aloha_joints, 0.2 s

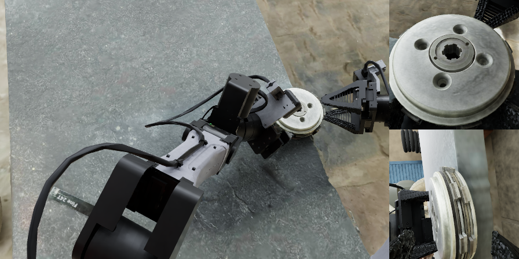R joints -43 145 100 -85 -65 -43, 368 -348 27, 42 85 -33, -15 -29 -95, 67. L joints -43 135 87 8 27 20, 372 -237 16, 18 -79 -58, -97 -23 2, 82. Camera 95 21 700, 40 -11 -91, -26 -96 0
[-0.753, 2.354, 1.514, 0.134, 0.467, 0.347, 0.87, -0.744, 2.535, 1.741, -1.484, -1.132, -0.754, 0.71]

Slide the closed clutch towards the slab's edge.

[-0.756, 2.374, 1.550, 0.119, 0.416, 0.322, 0.86, -0.745, 2.533, 1.736, -1.474, -1.126, -0.744, 0.70]
